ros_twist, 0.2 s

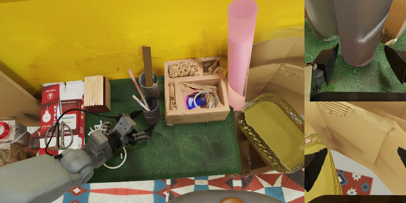R 405 -337 136, 76 21 -62, 25 -97 -2, 92. L 399 264 36, 62 -61 -50, -70 -71 1, 64. Camera 149 182 873, 34 8 -94, 3 -100 -7

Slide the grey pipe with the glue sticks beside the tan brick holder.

right_twist: {linear: {x: 0.000, y: 0.000, z: 0.000}, angular: {x: 0.00, y: 0.00, z: 0.00}}
right_gripper: {position: 0.092}
left_twist: {linear: {x: -0.098, y: 0.097, z: 0.050}, angular: {x: 0.00, y: 0.00, z: 0.00}}
left_gripper: {position: 0.064}
